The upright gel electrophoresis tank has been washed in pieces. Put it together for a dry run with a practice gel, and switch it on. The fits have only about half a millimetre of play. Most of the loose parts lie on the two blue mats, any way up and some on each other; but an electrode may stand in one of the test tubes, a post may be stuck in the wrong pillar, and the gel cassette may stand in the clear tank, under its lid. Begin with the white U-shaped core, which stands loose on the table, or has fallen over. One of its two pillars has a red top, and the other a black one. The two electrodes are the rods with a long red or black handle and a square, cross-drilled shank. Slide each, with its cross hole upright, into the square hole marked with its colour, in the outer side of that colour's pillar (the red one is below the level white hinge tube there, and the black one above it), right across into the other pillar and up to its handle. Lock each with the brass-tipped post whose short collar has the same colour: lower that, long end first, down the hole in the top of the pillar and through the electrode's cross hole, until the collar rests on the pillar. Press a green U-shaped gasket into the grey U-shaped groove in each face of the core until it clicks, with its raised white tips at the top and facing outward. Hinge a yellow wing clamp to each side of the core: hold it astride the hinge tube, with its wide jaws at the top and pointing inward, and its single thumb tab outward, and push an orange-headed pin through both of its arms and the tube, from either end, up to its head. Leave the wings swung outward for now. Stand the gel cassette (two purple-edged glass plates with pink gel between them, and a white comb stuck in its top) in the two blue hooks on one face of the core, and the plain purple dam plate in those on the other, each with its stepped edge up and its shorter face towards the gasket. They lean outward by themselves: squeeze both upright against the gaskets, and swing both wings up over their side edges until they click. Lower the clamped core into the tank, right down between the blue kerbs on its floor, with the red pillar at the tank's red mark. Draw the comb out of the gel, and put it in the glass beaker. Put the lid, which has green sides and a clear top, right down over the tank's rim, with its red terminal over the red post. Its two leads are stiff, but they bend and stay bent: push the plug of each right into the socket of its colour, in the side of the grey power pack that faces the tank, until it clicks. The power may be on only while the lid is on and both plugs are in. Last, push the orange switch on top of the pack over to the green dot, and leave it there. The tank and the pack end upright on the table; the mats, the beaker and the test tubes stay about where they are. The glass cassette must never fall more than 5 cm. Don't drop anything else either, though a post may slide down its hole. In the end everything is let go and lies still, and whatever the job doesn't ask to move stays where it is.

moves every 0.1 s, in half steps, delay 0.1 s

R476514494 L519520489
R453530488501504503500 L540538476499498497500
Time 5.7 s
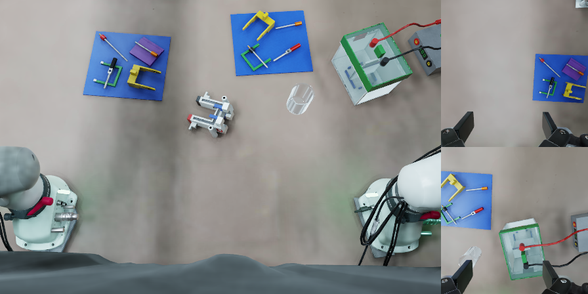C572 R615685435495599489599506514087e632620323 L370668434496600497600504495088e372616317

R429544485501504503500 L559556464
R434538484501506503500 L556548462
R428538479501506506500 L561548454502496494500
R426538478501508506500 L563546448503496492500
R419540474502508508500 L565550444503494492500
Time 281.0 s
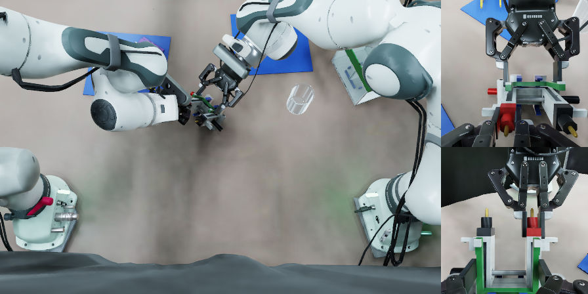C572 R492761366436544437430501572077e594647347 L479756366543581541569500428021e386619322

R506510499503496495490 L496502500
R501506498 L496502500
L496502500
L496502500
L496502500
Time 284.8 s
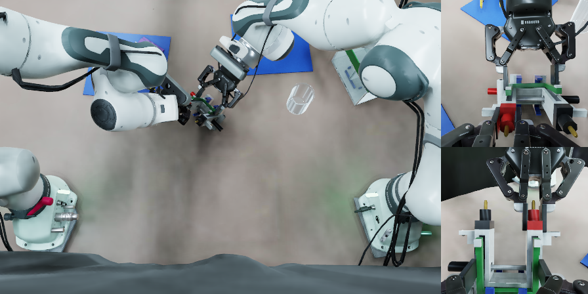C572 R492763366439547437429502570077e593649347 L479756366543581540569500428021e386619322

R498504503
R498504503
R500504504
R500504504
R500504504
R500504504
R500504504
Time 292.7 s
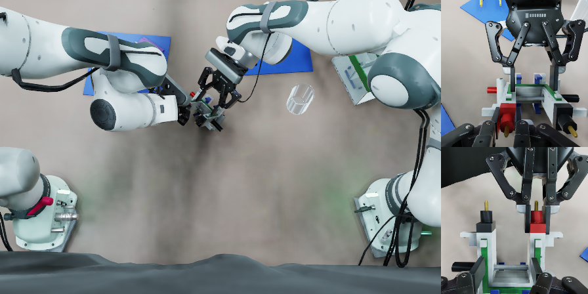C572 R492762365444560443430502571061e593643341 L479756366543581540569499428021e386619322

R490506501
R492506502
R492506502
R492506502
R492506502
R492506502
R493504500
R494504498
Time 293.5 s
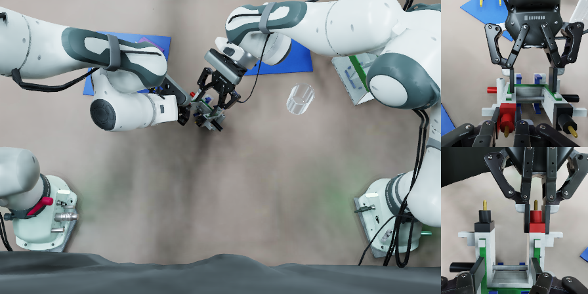C572 R492763366444560443430501571061e593643341 L479756366543581540569499428021e386619322

R494504498
R495502497
R495502497
R498502496
R498502496
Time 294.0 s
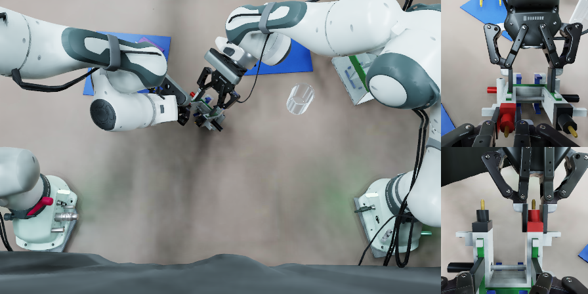C572 R491763366443560444431501572061e593643341 L479756366543581540569499428021e386619322

R498502496
R498502496 L500500504
R498502496 L500498504
R498502496 L500498504
R498502496 L501498506
L501498506
L501498506
L503498507
L503498507
R517482514502500497500 L505498508
R534462529 L505496508
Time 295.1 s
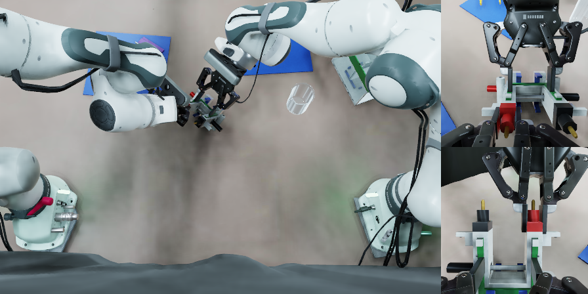C572 R491763366442560444430501572061e593643341 L478757365542581540569499428021e386619322

R538458534 L505496508
R561456554505502492500 L505496508
R580456568506502487500 L505496508
R594458573505504484500 L505496508
R601464575505506482500 L505496508
R605474573503508481500 L505496508
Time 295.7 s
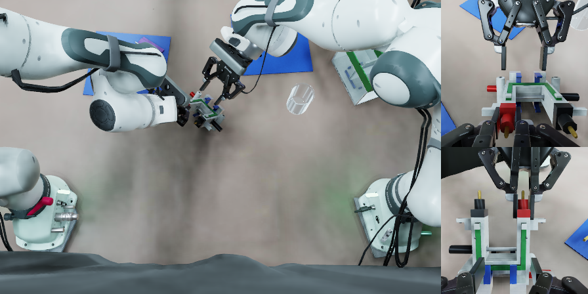C572 R496761375443564448432499573061e595642341 L478757365542581540569499428021e386619322

R607482570504508479500 L505496508
R590482549502506482500 L505496508
R591484547502506482500 L505496508
R595484552503508481500 L505496508
R603486562502510478500 L505496508
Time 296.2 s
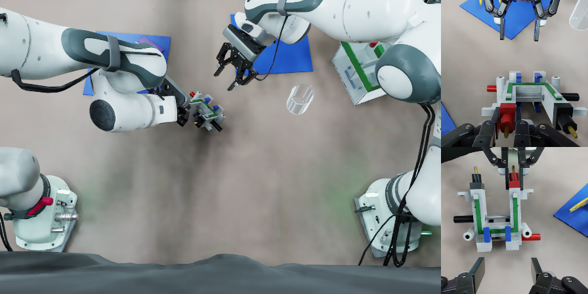C572 R507762387445569453436500577061e598640342 L478757365542581540569499428021e386619322

R591482551503508481500 L505496508
R591482554503510481500 L505490508
R593484558506510480500 L505484508
R600486567507512478500 L505478508
R586482555505510482500 L505476508
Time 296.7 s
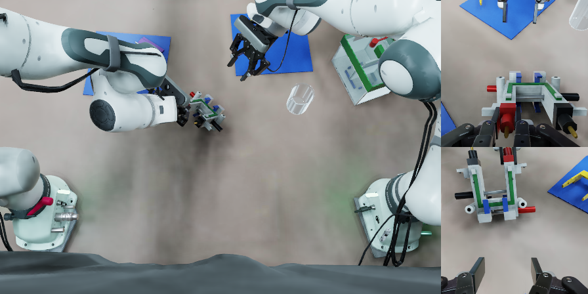C572 R518764397449575458440503580061e600640343 L478757365542581540569499428021e386619322

R588482559505510482500 L508476510496492502490
R590484563505512482500 L509474515492484505490
R598486573507514478500 L512472522490480505490
R583484559505512482500 L509472523495484504490
R587486561505512482500 L511474524493482503490
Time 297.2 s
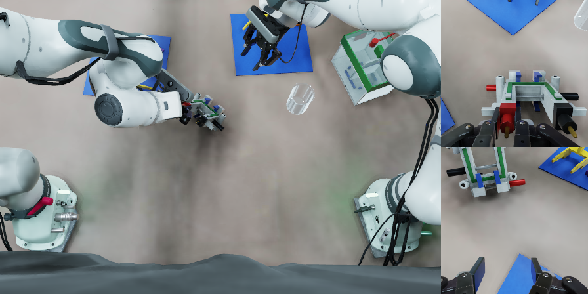C572 R529765408452580465445504583061e602640345 L479756365538585536574496432021e386619322

R589488565505512482500 L512476522492478505490
R597492575506514480500 L514476523488476507490
R584490562505512482500 L510478521494480506490
R585492564505512482500 L510480521494480506490
R587496568504514479500 L510480518493478507490
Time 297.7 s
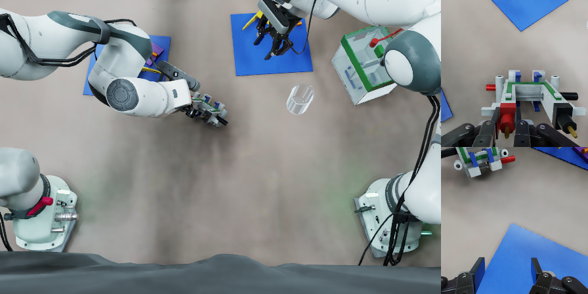C572 R539765418456585471450504587061e604640346 L481756366531590532582491443021e386619322

R593500577505516477500 L511480519492476509490
R582500565503512481500 L509482515495482508490
R585500567505512482500 L510482518493480507490
R590500570505514482500 L512482522490478508490
R599502579506516480500 L513484525486476507490
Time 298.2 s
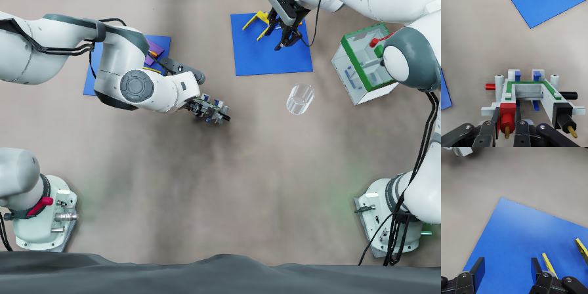C572 R548767428461589477456503590061e605641348 L482755366523593528589491456021e387619321

R586498565504514483500 L514484526490482505490
R588498566505514482500 L519484526486482503490
R590498570505516482500 L523484527483478504490
R598498577506516480500 L526484526480476506490
R585496564505514482500 L525484524483482504490
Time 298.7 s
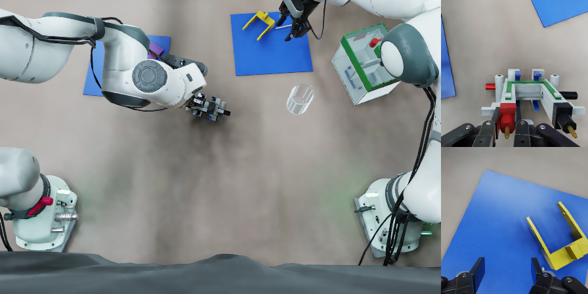C572 R559769439465592484462502593061e606644351 L482755368516596524595492470021e387619323

R588496566503514481500 L529484521481480504490
R593498570503516481500 L530486520476476504490
R591496569505516482500 L531486518476476504490
R591496569505516482500 L533484515475474503490
R587496561505514482500 L535484513476474504490
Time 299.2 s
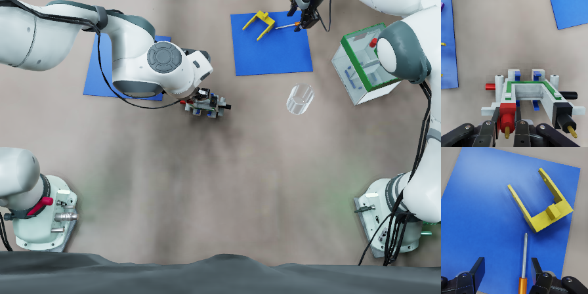C572 R568771449471595490469501595061e606647354 L483755370509598516599494484021e387622329

R580494554504514483500 L535484508477476502490
R572492547503512485500 L535484508480478501490
R562490533501510487500 L533484507486484500490
R554486523499508490500 L534482510480476501490
R548484517499508490500 L537482512473468504490
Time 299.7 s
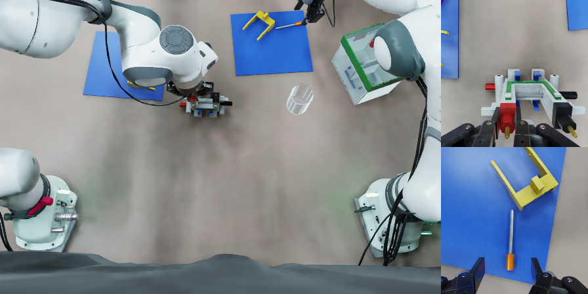C572 R574773456474596494473499596061e606650357 L484755371504600507600496497021e387625336

R546484513498506492500 L536482511477472502490
R546484513498506492500 L536488511481480500490
R547484512498506492500 L534494510484484499490
R540484509498506492500 L526494507487488499490
R527486503498504496500 L524500504489492498490
